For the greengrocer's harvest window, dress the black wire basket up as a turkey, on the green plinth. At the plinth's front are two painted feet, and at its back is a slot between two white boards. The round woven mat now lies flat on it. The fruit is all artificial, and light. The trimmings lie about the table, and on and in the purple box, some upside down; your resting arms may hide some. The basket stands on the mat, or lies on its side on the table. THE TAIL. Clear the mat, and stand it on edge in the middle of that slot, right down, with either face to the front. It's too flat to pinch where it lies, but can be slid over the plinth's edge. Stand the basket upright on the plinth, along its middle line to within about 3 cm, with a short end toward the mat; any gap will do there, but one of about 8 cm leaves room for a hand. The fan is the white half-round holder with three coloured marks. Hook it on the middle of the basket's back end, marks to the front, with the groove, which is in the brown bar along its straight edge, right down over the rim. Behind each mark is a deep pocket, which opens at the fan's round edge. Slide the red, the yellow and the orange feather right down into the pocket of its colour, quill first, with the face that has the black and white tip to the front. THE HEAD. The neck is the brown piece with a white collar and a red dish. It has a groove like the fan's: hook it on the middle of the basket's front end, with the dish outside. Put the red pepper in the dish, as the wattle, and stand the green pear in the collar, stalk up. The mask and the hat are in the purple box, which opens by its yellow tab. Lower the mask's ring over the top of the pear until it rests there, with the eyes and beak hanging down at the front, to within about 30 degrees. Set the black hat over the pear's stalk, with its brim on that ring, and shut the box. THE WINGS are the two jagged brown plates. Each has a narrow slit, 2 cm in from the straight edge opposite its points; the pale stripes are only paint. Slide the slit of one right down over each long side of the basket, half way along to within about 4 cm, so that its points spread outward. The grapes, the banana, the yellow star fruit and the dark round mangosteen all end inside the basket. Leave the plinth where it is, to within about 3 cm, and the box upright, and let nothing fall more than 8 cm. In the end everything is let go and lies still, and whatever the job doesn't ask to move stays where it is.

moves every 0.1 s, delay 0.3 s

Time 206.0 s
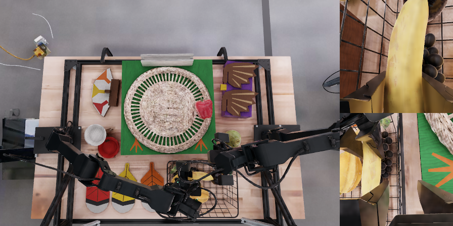C582 R542693230455587482500520598027 L528714213550582527505528404029

hold
hold
L500500500501500501518
L500501500501500501518
L500501500500500500515
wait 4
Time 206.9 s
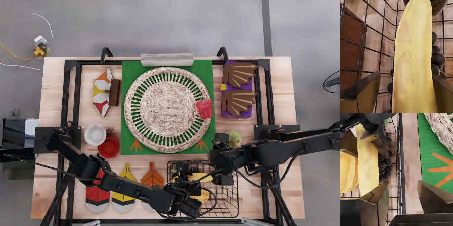C582 R542693230455587482500520598027 L528715213549582528505529404045

hold
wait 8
L492485496
L484471492
L483466491500501499500
